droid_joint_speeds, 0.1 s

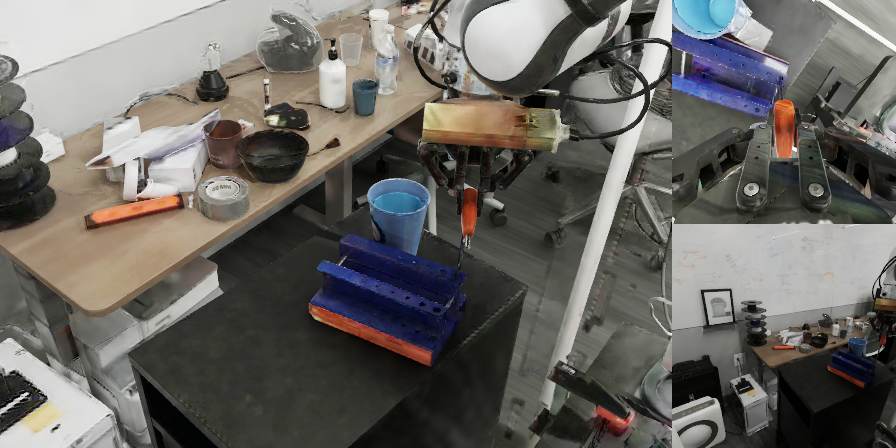R joints 18 -14 -33 -152 -14 137 55, 392 -101 216, -3 -1 -100, -85 -52 3, 19. Camera 46 548 739, 52 -60 -61, -76 -65 0

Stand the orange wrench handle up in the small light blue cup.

[-0.08, -0.20, 0.27, 0.29, 0.04, -0.50, 0.30, 1.00]
